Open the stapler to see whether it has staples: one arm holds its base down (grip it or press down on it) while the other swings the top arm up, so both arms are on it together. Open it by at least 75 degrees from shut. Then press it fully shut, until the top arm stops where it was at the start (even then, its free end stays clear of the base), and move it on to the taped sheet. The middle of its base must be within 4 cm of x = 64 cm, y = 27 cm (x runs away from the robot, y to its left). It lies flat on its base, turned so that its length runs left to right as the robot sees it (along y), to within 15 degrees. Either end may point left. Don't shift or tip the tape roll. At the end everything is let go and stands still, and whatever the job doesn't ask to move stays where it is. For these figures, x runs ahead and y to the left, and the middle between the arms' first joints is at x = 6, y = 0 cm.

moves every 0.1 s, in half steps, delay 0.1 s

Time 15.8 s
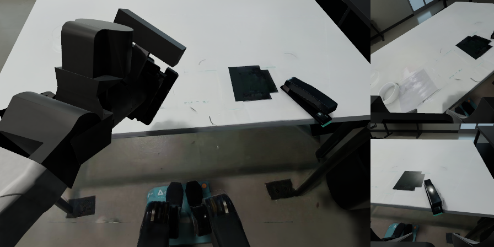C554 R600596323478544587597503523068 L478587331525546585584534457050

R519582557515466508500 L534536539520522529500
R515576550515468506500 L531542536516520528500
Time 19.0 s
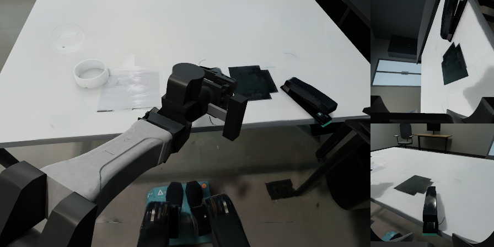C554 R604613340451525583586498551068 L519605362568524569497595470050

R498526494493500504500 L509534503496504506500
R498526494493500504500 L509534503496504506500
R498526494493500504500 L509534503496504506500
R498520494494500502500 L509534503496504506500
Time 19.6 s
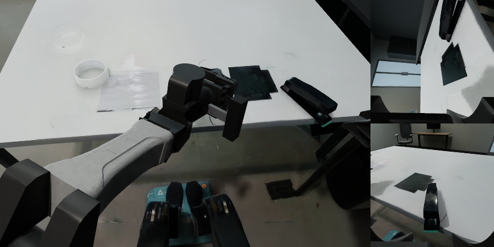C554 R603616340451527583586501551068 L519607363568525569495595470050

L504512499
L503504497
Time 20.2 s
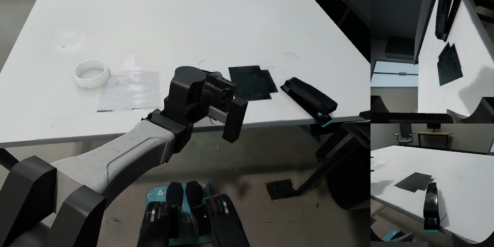C554 R603616340451527583586500551068 L520609363568526568495595469050

L501502497
L501502497
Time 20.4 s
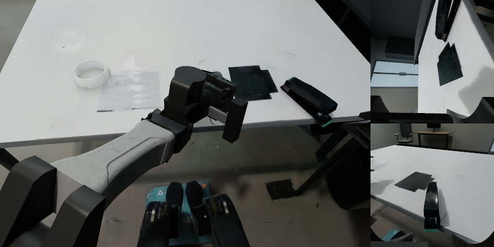C554 R603617339451527583586501551068 L520609363568526568495595469050

R500496500
R501494502
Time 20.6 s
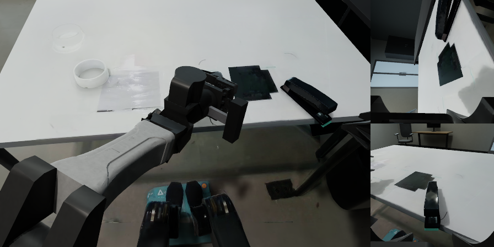C554 R603617339450528582586501551068 L520609363568526568495595469050

R501494502
R501494502
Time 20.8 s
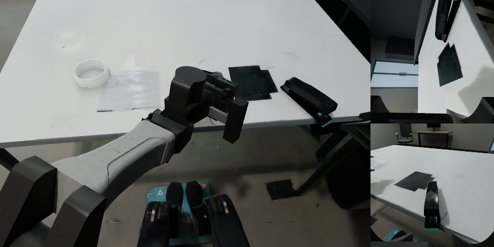C554 R603617339450528582586501551068 L520609363568526568495595469050

R501494502
R488496521 L501508502
R475496540503500501500 L503514503
R467498558 L506518506
R461496572 L507524508
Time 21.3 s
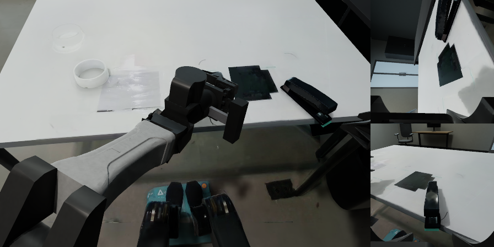C554 R603618340450528582586503552068 L520609363568526568495595469050

R459492579508504497500 L508526510
R465486579511506496500 L508524510
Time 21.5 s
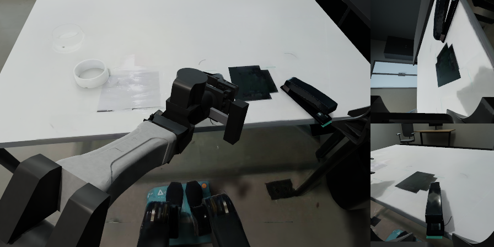C554 R598619344448529580585505553068 L521611363569527568494595468050

R476490573511508496500 L508518510
R483496569511510496500 L508514510
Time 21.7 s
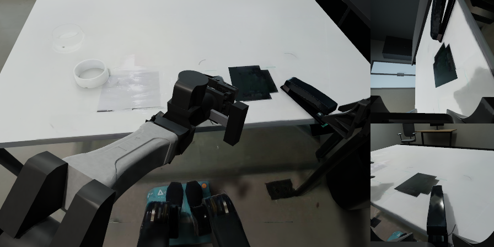C554 R595620349447528580584504554068 L521613363569528567494594467050

R493510553509510497500 L508514510
R497520541509508497500 L506516513
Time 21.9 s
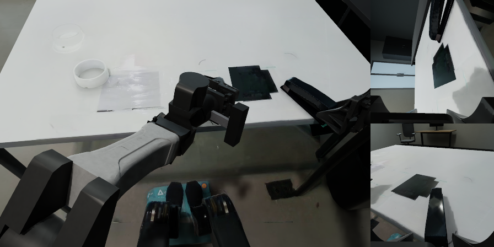C554 R593622352448528581585504553068 L522615364569528567494594467050

R500512532509506497500 L504510511
R500516525508506497500 L504510511
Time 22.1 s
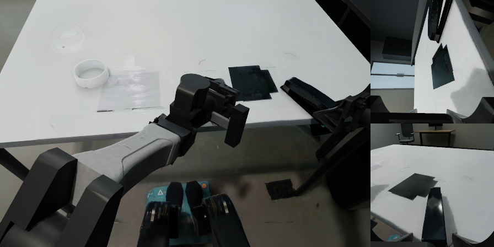C554 R593624354449528581585503553068 L522616364569528567493594467050

R498520520508506497500 L504506511
R497524516506506498500 L504504511
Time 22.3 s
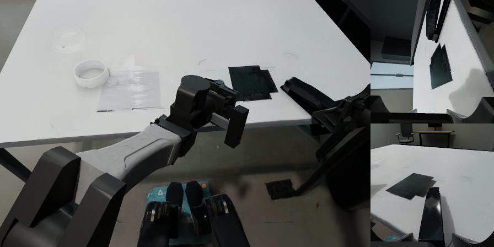C554 R594624355449527582585502552068 L523617364569528567493594467050

R494530513504504499500 L504506511
R494532513 L504506511
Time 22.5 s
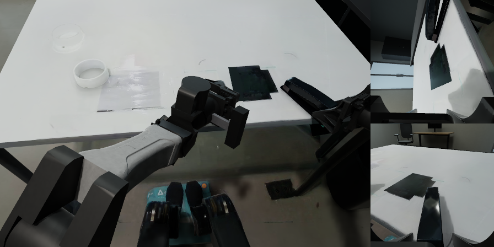C554 R594625355450526582585501552068 L523618364569528567493594467050

R493530511 L504504511
R493524511 L502502512
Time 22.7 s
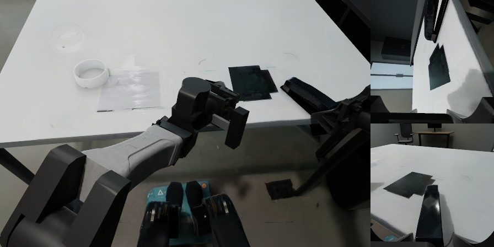C554 R594627355450526582585501552068 L523619364569528567493594467050

R493524511 L501498510
R493526511 L499494511
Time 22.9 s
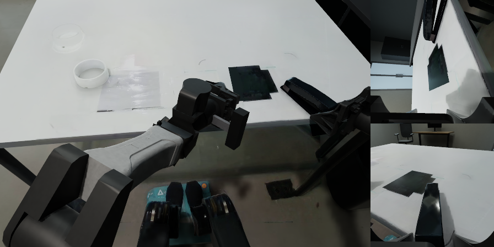C554 R594628355450526582585501552068 L524620365569528566493594467050

R492526509 L499492511
R492524509 L499494509
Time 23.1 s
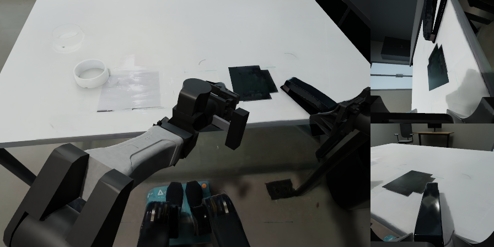C554 R594629355450526582585501552068 L524620365569528566493594467050

R492518509 L499494509
R492516509 L499494509
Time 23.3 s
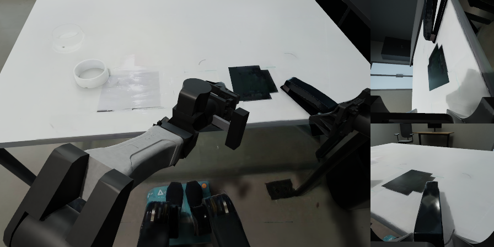C554 R594630355450526582585501552068 L524620365569528566493594467050

R492516507 L499496509
R492516507 L499496509
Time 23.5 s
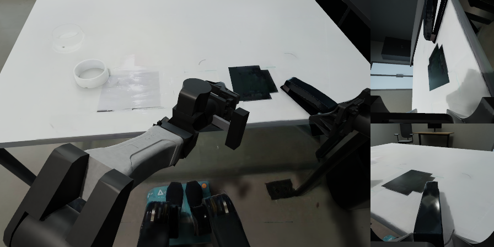C554 R594630356450526583585500552068 L524620365569528567493594467050

R492516507 L499496509
R492516507 L499496509
R492516507 L499496509
R492516507 L499496509
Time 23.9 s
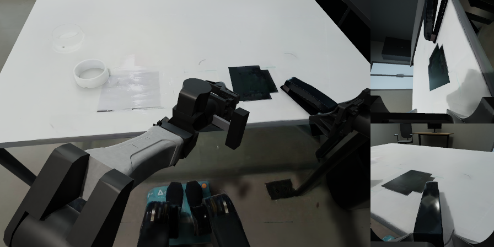C554 R594630356450525583586500552068 L524620365569528567493594468050

R491514505 L500496506
R491516503 L497496505
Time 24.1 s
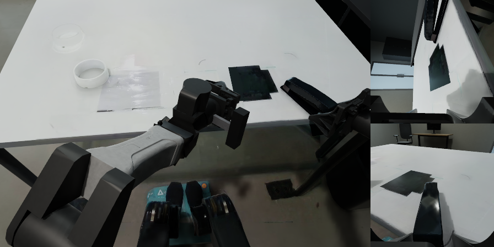C554 R594630356450524583586499551068 L524620365569527567494595468050

R492516501 L497498503
R492516501
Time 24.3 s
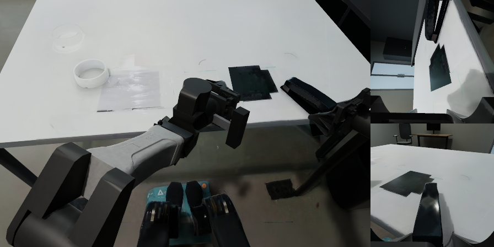C554 R594630357451524584586499551068 L524619365569527567494595468050

R491516499
R493516498
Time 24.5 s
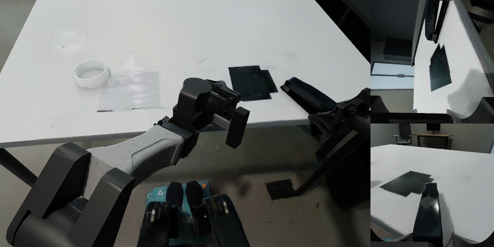C554 R594630357451524584586499551068 L524619365569527567494595469050

R493516498
R493516498
R491516499
R493516498
R493516498
R493516498
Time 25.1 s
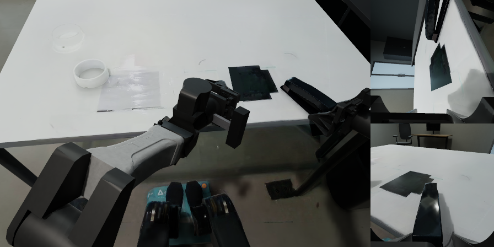C554 R594630357451524584586499551068 L524619366569527567494595469050

R493516498
R493514498
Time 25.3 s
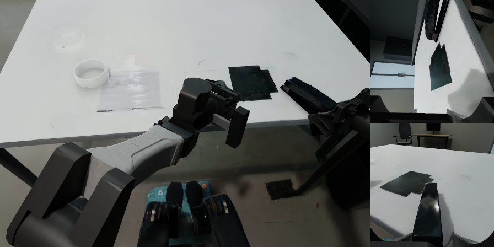C554 R594630357451524584586499551068 L524619366569527568494595469050

R493514498
R493514498496500501460
R493514498496500501460
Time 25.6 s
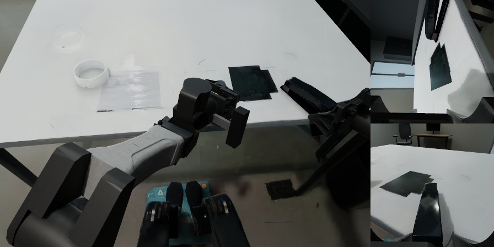C554 R594630357451524584586499551062 L524619366569527568494595469050

R497514499496502501460
R501516496494502502465
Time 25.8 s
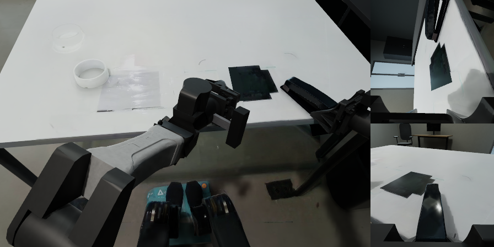C554 R593630357450523584586499551036 L524619366569527568494595469050

R503516495494502500466
R503516495494502500466
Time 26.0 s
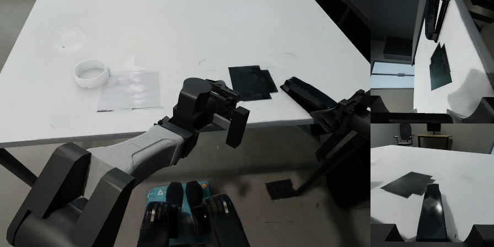C554 R593630357450523584586499551035 L524619366569527568494595469050

R503516495
R489478498496500501490
R475442500498496501490
R448432501498494501490
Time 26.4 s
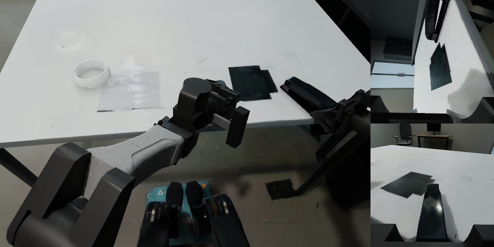C554 R592630357450523584586499551035 L524619366569527568494595468050

R423424503500490500490
R424420500502490499490
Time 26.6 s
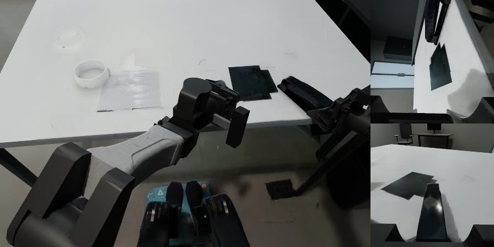C554 R589630358450525583585500552035 L524619366569527568494595468050

R419420498503490501490
R421422497504492501490
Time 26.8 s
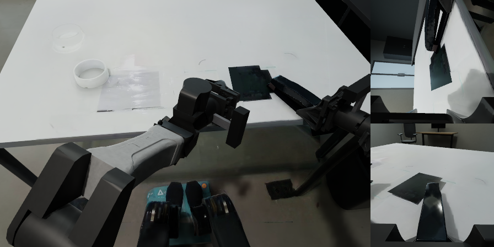C554 R581630359447526580583501555035 L524619366569527568494595468050

R440420497506494500490
R434422497507494502490
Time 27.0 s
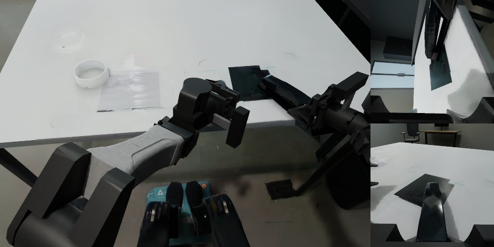C554 R575630359445527579582501557034 L524619366569527568494595468050

R425422498509492501490
R434422497509494501490
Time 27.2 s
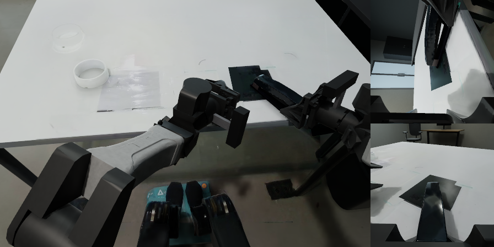C554 R570630360444528578581502558034 L524619366569527568494595468050

R423422496509490503490
R417422496509490503490
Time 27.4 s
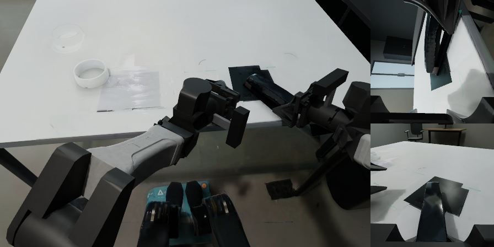C554 R564629360443529577580502560034 L524619366569527568494595468050

R430422498511490502490
R426422500511490502490
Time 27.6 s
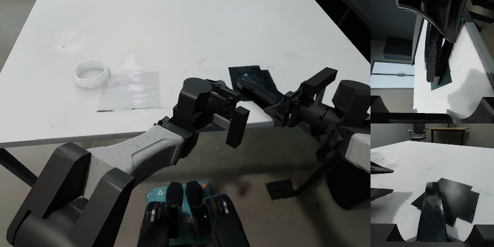C554 R558629360441529575579503561034 L524619366569527568494595468050

R420422502514490504490
R434422503514492504490
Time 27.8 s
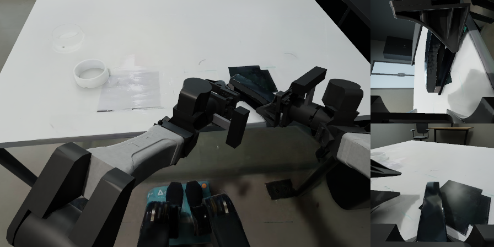C554 R552629360439530574578503563034 L524619366569527568494595468050

R423422505514490504490
R420422506514488504490
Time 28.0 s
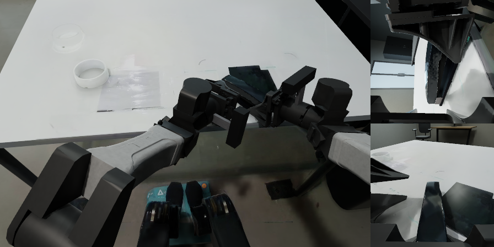C554 R546629359437530572576503565034 L524619366569527568494595468050

R431422508514490504490
R432422510515490506490
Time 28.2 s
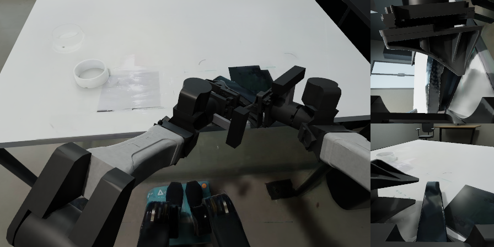C554 R539629358435531570574503567034 L524619366569527568494595468050

R439422514516492505490
R464422518516498505490
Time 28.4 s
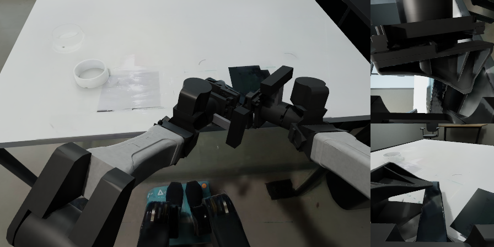C554 R533629357433531567572504569034 L524619366569527568494595468050

R472424516516498505490
R473422513516496505490
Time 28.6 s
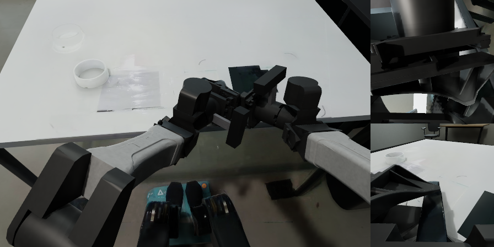C554 R529629357432531567571504570034 L524619366569527568494595468050

R482422517518498504490
R491422518518498504490
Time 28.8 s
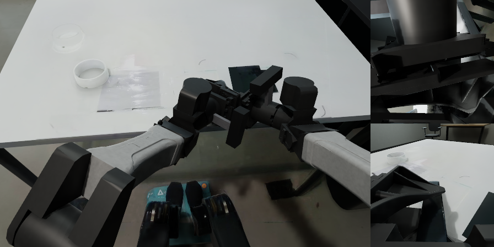C554 R527629356432531566571505570034 L524619366569527568494595468050

R498436518516498503490
R502448518513500502490
